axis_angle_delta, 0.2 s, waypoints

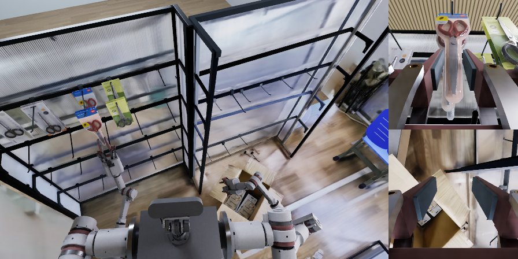R 349 -251 652, 32 30 -90, 88 25 40, 48. L 451 376 1091, 50 17 85, 32 -95 0, 26. Camera -124 -36 1995, 57 -4 -82, -5 -100 1

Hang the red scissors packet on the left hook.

right rotation: 0.20 -0.84 0.51 0.1; gripper: 4.8
left position: -0.2 0.0 0.1; rotation: -0.87 0.02 -0.50 0.1; gripper: 0.0
